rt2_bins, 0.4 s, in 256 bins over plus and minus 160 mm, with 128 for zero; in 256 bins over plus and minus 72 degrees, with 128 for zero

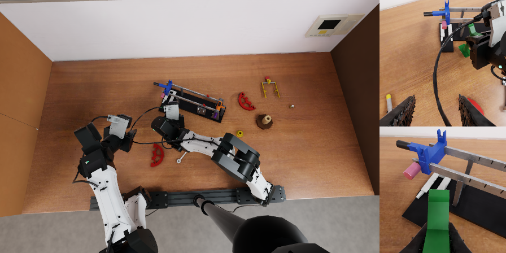R 391 117 92, 87 3 -50, 3 -100 -1, 14. L 269 274 220, 67 -32 -67, -42 -91 1, 41. Camera 29 56 949, 31 -2 -95, -5 -100 0

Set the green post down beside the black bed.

0 128 128 120 128 128 128 255 128 128 128 128 128 128 134
